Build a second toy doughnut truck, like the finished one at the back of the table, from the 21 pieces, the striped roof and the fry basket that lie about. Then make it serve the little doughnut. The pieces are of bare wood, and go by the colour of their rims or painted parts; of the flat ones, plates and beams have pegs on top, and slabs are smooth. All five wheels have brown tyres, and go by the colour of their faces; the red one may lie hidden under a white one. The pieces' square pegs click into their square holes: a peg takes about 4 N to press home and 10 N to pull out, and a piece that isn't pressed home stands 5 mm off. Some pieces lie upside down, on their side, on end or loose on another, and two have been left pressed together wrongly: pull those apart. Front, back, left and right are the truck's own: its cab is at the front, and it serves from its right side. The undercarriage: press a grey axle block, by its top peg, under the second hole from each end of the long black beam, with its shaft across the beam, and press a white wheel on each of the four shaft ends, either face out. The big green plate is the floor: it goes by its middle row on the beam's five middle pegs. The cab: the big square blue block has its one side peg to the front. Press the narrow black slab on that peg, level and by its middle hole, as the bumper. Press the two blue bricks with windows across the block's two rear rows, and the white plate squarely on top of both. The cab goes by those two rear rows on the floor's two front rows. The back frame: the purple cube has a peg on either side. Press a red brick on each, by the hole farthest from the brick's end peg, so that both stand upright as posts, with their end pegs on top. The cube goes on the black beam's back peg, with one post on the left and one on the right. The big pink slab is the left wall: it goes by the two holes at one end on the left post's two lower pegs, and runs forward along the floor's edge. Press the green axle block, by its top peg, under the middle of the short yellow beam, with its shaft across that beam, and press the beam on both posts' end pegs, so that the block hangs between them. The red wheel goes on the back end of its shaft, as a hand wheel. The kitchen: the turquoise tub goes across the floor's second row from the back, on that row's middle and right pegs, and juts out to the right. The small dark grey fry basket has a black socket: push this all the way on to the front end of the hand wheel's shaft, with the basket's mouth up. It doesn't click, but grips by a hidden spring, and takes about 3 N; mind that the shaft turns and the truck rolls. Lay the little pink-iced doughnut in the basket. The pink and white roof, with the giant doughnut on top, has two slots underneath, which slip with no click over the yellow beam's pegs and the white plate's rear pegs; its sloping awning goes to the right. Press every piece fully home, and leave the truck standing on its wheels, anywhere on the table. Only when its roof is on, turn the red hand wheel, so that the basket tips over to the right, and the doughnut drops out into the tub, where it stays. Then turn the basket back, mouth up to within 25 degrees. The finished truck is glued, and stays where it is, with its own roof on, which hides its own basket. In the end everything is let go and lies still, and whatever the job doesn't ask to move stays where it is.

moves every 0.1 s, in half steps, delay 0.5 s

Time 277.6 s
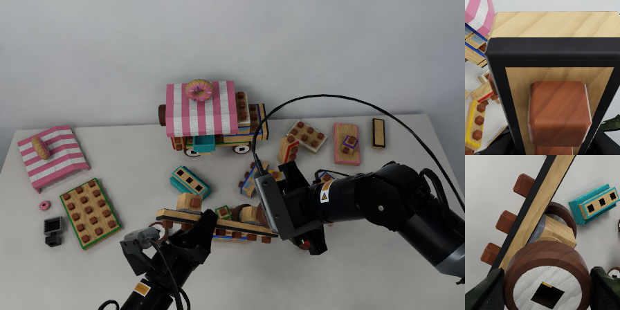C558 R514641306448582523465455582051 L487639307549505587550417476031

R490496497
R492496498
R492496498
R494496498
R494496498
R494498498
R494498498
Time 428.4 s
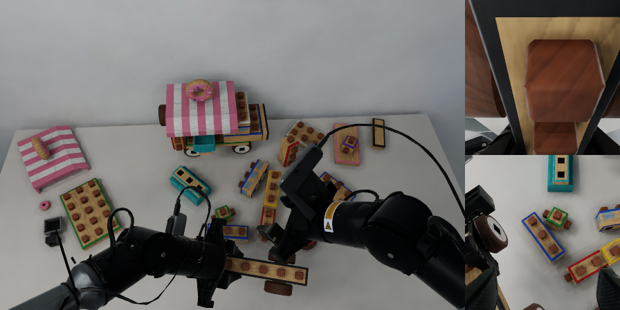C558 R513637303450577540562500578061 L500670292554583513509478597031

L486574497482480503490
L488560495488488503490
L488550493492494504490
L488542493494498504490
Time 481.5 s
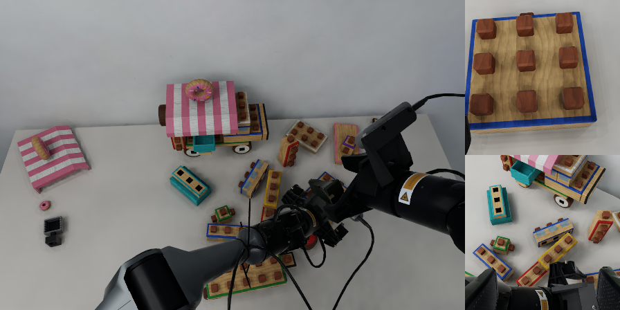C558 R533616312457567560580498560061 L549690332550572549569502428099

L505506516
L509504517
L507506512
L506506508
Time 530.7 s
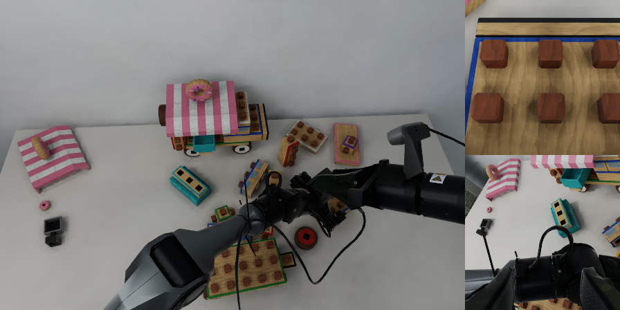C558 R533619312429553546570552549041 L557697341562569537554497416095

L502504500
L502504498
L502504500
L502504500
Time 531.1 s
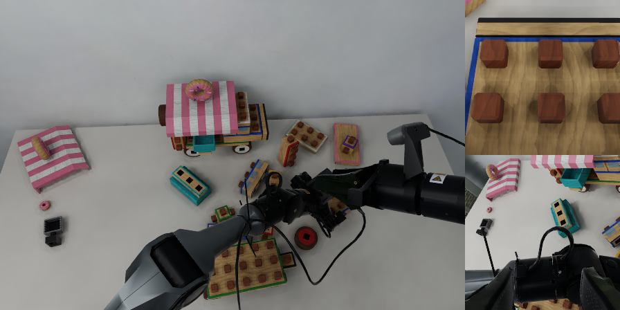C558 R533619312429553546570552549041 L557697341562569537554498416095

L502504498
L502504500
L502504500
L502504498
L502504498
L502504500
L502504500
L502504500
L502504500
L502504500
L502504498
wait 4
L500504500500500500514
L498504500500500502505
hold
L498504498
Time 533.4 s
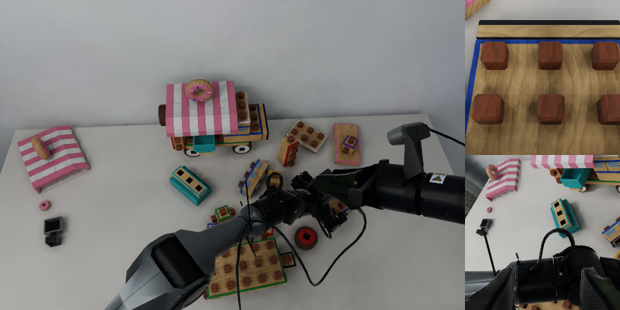C558 R533619312429553546570552549041 L557697341562569538553499415099

L496504500
L496504500
L492500498
L488494495
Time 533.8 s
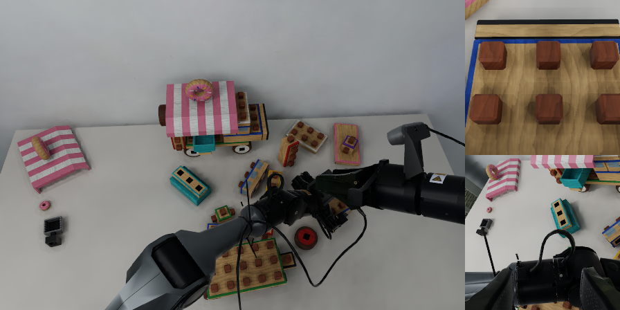C558 R533619312429553546570552549041 L557697340562569538553499415099

L482488491
L481478489
L480472491
L486478495
L486480497
L486482497
L484482495
L486484499
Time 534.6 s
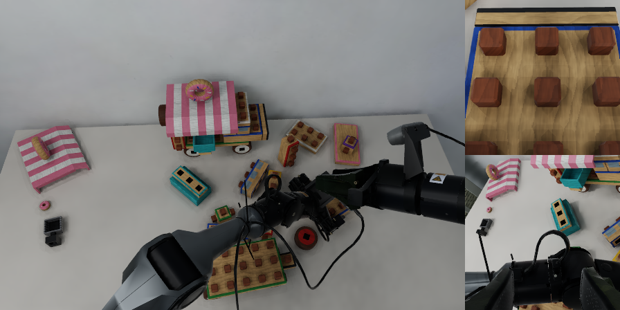C558 R533619312429553546570552549041 L555696339561570538553499415099

L486486499
L486486499
L488488501
L490490503
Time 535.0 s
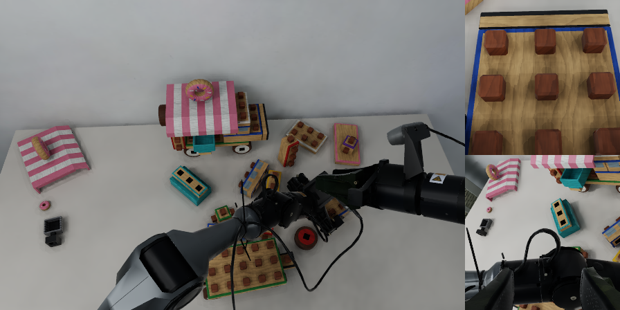C558 R533619312429553546570552549041 L554694337561569538553499415099

L492492504
L492492504
L492492504
L492494504
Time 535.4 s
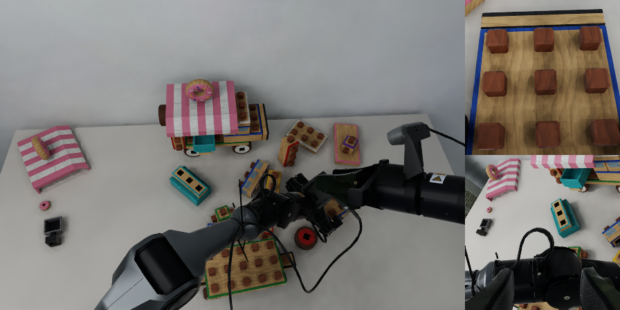C558 R533619312429553546570552549041 L553693337562569538553499415099

L492494504
L492494504
L492494506
L492492506
L494494504
L496494502
L494496502
L494496502
L494496502
L496496502
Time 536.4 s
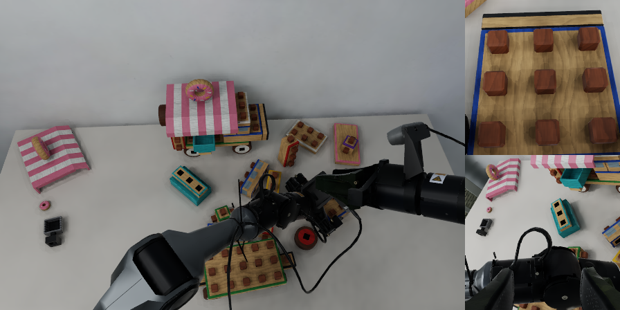C558 R533619312429553546570552549041 L553692337562569538553499415099

L496496502
L496498502
L496498502
L496498502
L496498502
L496498502
L496498502
L496498502
L496500502
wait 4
L486486499500498500500
L476468499502496498500
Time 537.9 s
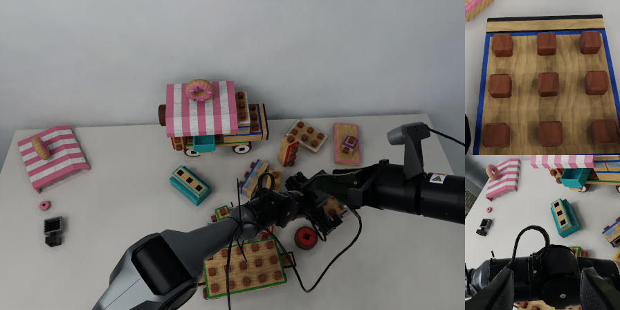C558 R533619312429553546570552549041 L552691337562569538553499415099

L458448498504494496500
L448438497504494496500
L444434499506492496500
L440436497508492496500
L438440493508492496500
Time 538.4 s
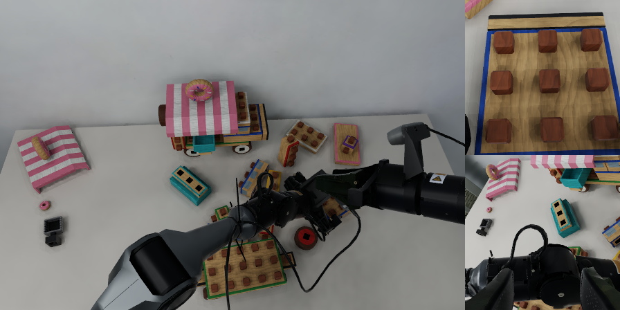C558 R533619312429553546570552549041 L550690336561569538554499416099

L434442490508492496500
L456460496506494496500
L454462494506494496500
L447462487506492496500
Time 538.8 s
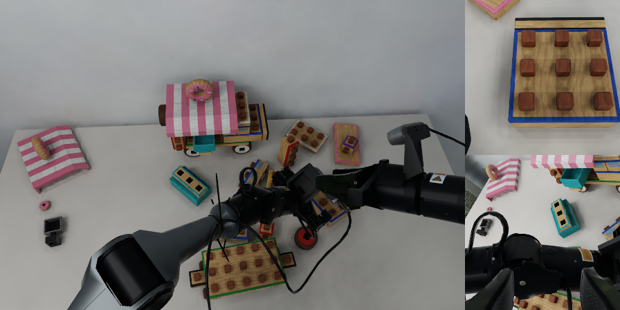C558 R533619312429553546570552549041 L541679335561568541556499417099

L435458482506492496500
L454466490504494496500
L454464492506494496500
L447460487506492496500
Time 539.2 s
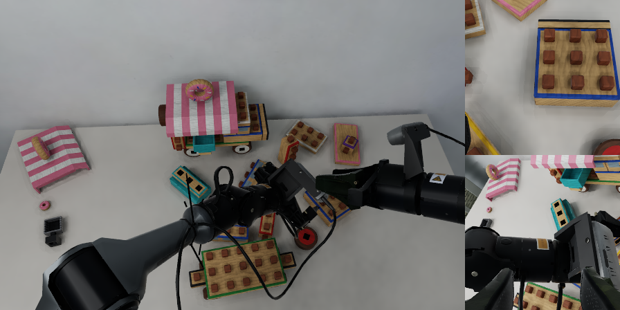C558 R533619312429553546570552549041 L531670333560566545559501420099

L435454482506492496500
L454464492506492496500
L456458496506494496500
L454452494506494496500
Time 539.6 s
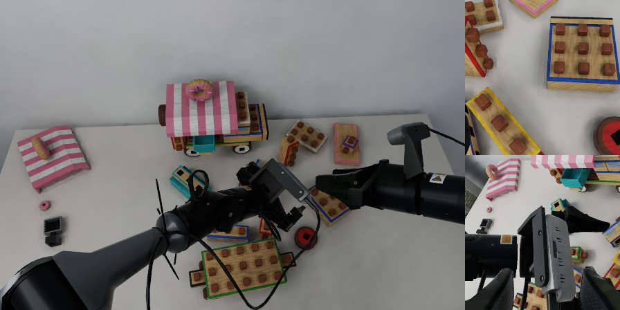C558 R533619312429553546570552549041 L522664330560564548562501421099

L442442491506494496500
L460460492
R502506504502498496509 L462458492
R504512508504496492509 L462452494502498498500
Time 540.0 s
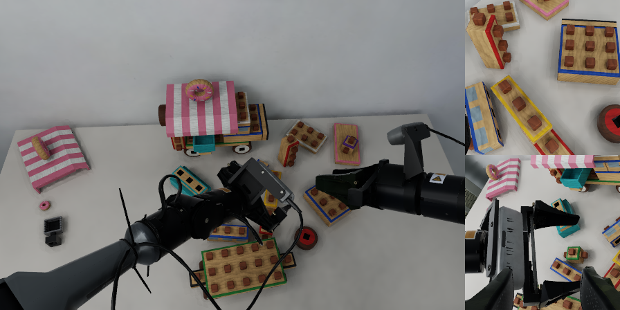C558 R533619312429553546570552549041 L514656328560561552565502424099

R503518510505494488505 L454438494504496498500
R503514510505494490500 L468452496
R505518514507492486519 L470448500504498498500
R507526518509488480519 L470438506504498498500
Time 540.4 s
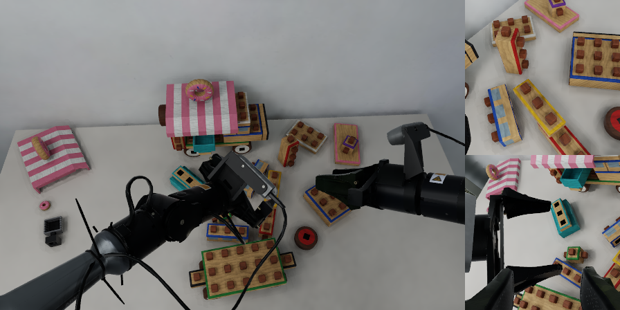C558 R533619312429553546570552549045 L508648327560558555567502426099

R507534522509484476509 L464422508506496496500
R505524516507488482500 L476440505506498498500
R505526518509486480518 L496454530506498500500
R507530520509484478518 L513464555504498500500
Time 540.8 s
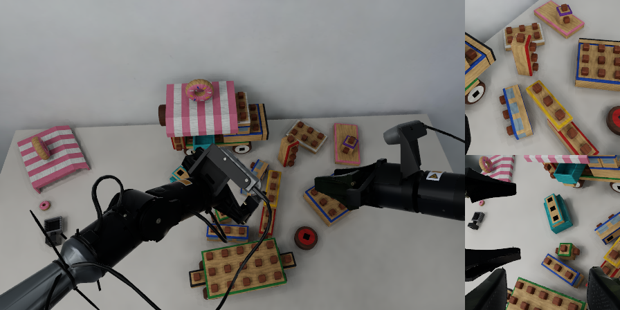C558 R534622314430556544571547552059 L501640326559557557568503427099

R507534522509482476509 L520466571
R509538523509480474515 L530492578500496500500
R509538523511480475514 L540512578
R509536523511480475507 L542522574
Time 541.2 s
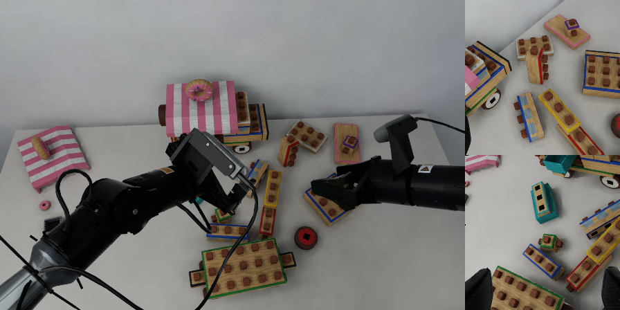C558 R535627316433562541572538558077 L497629327560554560569504428099

R511542525511476473500 L542528572
R513548527512472469500 L542528570
R512554529514468467500 L535526558
R514556529514466467500 L528524548
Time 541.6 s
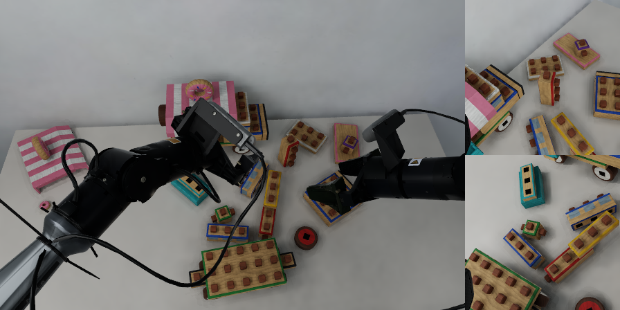C558 R537634319438570536569527567098 L501624338559552562570505429099

R514554529512464467500 L516516529
R515554527512462467500 L509510519
R513552525510462468500 L503506510
R515554525510462468500 L504506508
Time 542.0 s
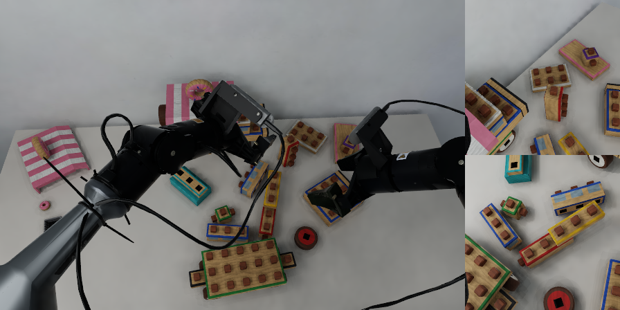C558 R539642322445578530561514578098 L508628349559553561570504429099

R515552523510460470500 L504506508
R515552523510460470500 L504506508
R513552523507458472500 L504506508
R513550523507458472500 L504508508
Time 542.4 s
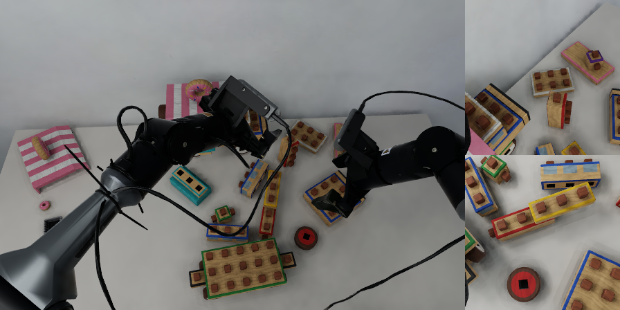C558 R542652326453585523545501589098 L509630351559553561570504429099

R513550521507458472500 L504508508
R513550519507458472500 L504508508
R513550519505456474500 L504508508
R513548519505456476500 L504508508
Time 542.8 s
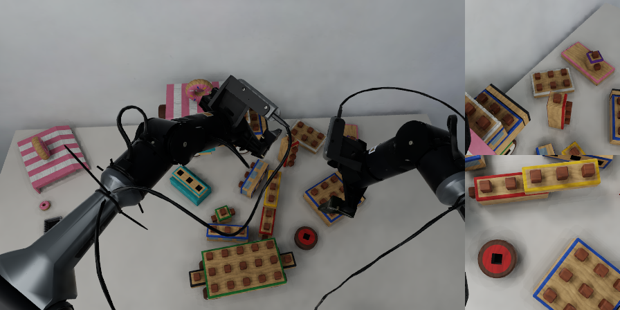C558 R545661329463592516524493597098 L509629351559553561570504429099

R513548519503456476500 L502506506
R513548519503456476500 L502502504
R513546517501454478500
R513546517501454478500
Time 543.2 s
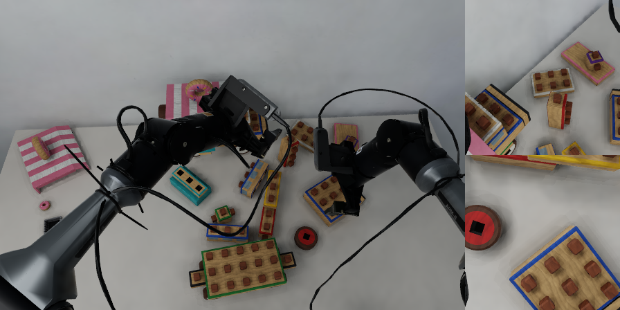C558 R549670332474596509500490600098 L509630352559553561570504429099

R513544515501456480500
R509538515501460482500
R505526512501470486500
R501522510503476490500
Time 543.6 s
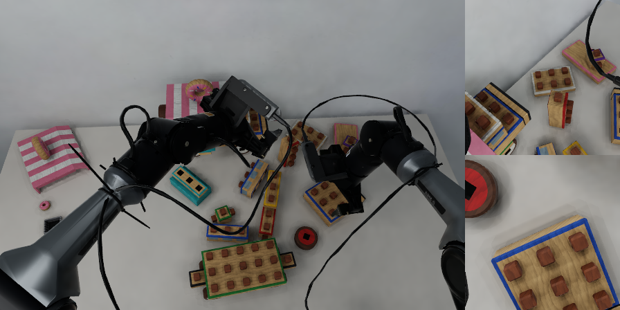C558 R552679334485599503472493596098 L509630352558553561570504429099

R500520506502482492500
R500518506502486494500
R500518504500488496500
R500514502500490496500
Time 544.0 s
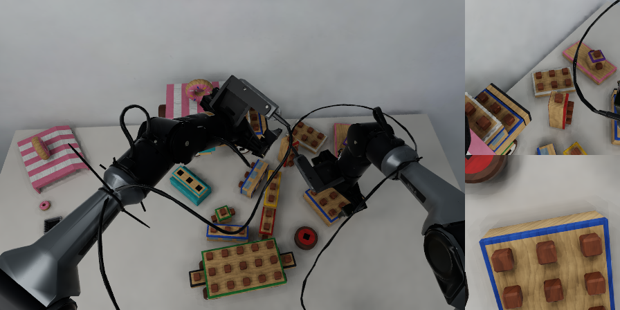C558 R554685336493600499455497589098 L509630352558553561570504429099

R498514502502492498500
R496514502
R496514502
R496514498
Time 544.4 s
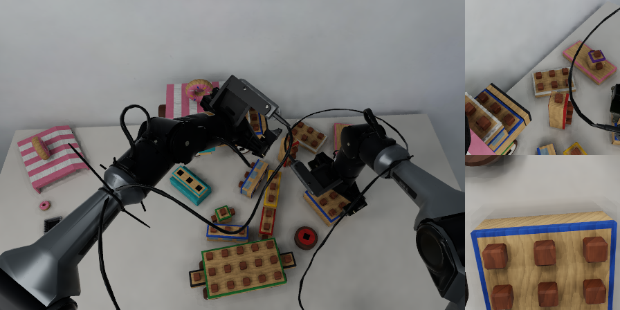C558 R555688337496600499448499585098 L509630352558553561570504429099

R496510494
R496508494
R496506494
R496504494
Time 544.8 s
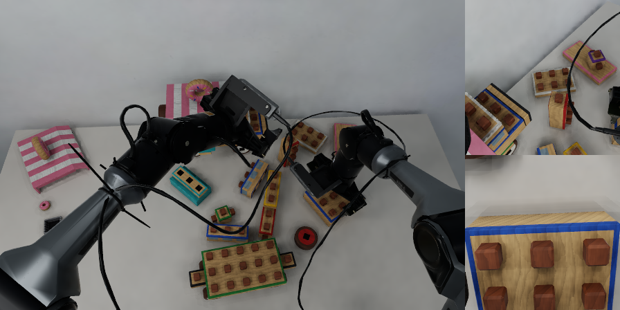C558 R555689338496600500447498585098 L509630352558553561570504429099

R498504494
R496504494
R496504494
R496504494
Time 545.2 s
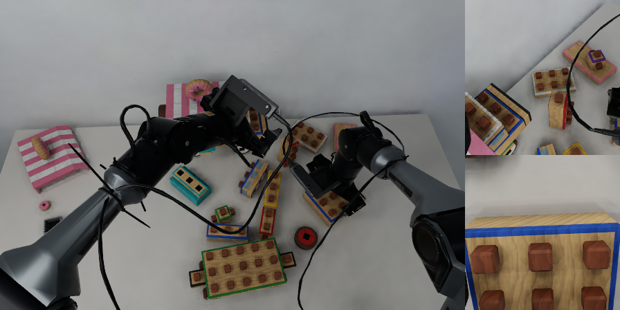C558 R555690338496600500446498584098 L509630352558553561570504429099

R498504494
R496504494
R498504496
R498502498
R498502498
R498502498
R498502496
R498502498
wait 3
R500496498502500500500
R500490498504500502500
R502490496512498507500
R504490496519498511500
R502498500518498509500
R502506504510502507500
R500506508506504504500
R498506508
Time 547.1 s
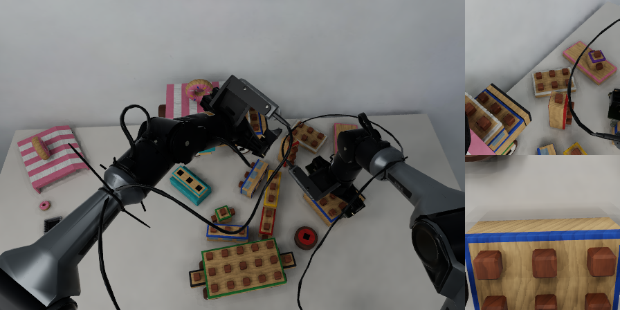C558 R555690337496600502444496583098 L509630352558553561570504429099

R498510506498504500500
R500512504492504498500
R500514504488504495500
R500512504488504493500
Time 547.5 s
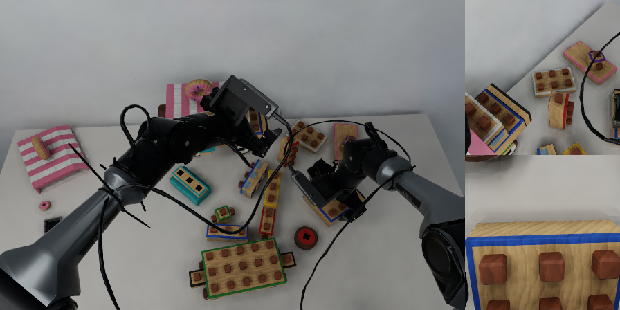C558 R555691337493599508443490582098 L509630352558553561570504429099

R500514500490502493500
R500514498492502496500
R500514498494502498500
R500512498
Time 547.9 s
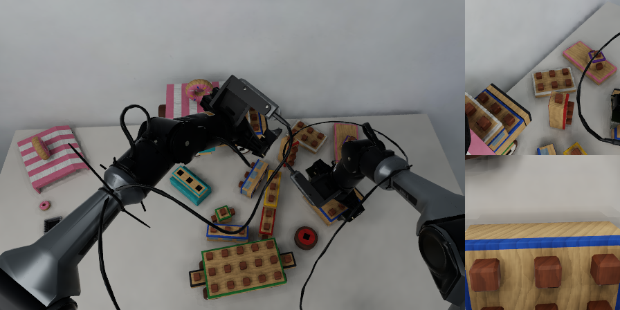C558 R555693338493600506444491582099 L509630352558553561570504429099

R500510498
R500508498
R500506500
R500506500498502498500
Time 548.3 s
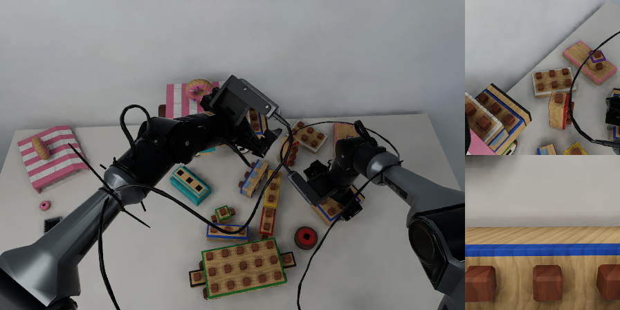C558 R555696338496600502444496582099 L509630352558553561570504429099

R500504498
hold
hold
hold
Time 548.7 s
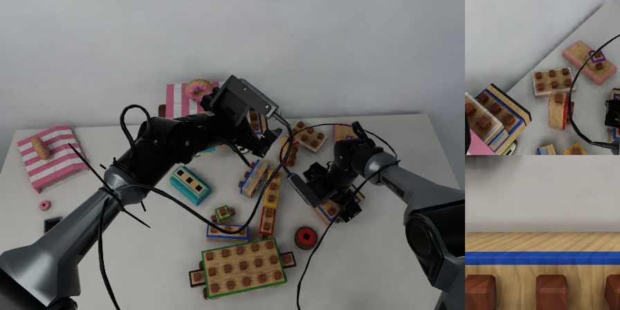C558 R555698338497600501444497582099 L509630352558553561570504429099

hold
R500500502500504500460 L484490501502498500500
R500498502500502500460 L470480500502496500500
R500498500500502500460 L446466495504492500500
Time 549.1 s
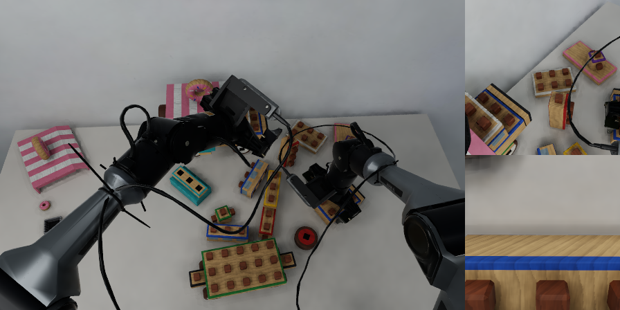C558 R555698337497600500443498582099 L509630352558553561570504429099

R500498500500502500460 L428452490504490500500
R500498500500500500460 L441462487502492500500
L445470483500494502500
L447478479498494502500
